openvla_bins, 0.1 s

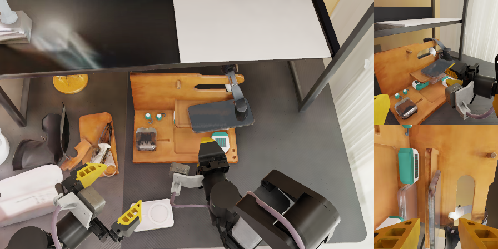R 44 51 869, -20 -82 53, 2 -54 -84, 34. L -129 119 679, 68 -63 38, 73 63 -26, 94. Camera 889, 7 -44 -90

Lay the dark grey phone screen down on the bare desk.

127 125 130 128 128 128 92 128 128 128 128 128 128 255
